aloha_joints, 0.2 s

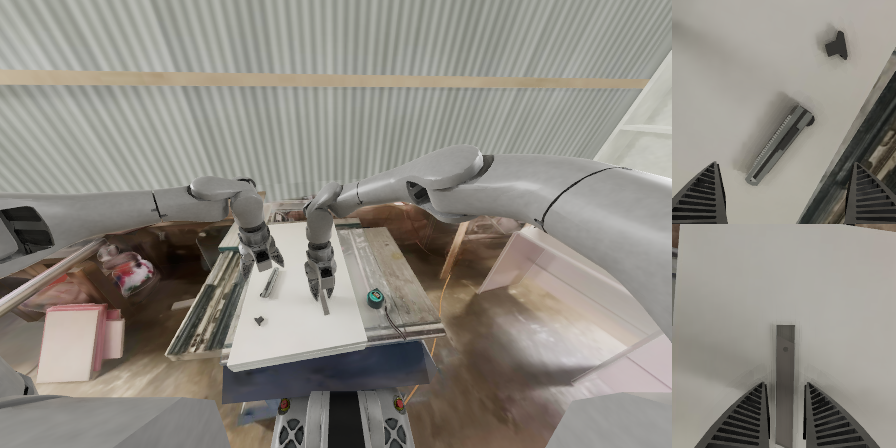R joints 22 3 -123 -58 -8 43 52, 329 72 74, 0 0 -100, -28 96 0, 35. L joints -9 68 92 -116 25 -9 -78, 371 279 156, 22 13 -97, -50 87 0, 119. Base. Camera -114 24 674, 84 0 -55, 0 -100 0
[-0.163, 1.185, 1.606, -2.019, 0.445, -0.154, -1.367, 0.99, 0.377, 0.054, -2.139, -1.020, -0.134, 0.752, 0.911, 0.29, 0.000, 0.000, 0.000]

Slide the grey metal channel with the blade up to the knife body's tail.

[-0.163, 1.185, 1.606, -2.019, 0.445, -0.154, -1.367, 0.99, 0.381, 0.045, -2.139, -1.059, -0.135, 0.727, 0.910, 0.30, 0.000, 0.000, 0.001]
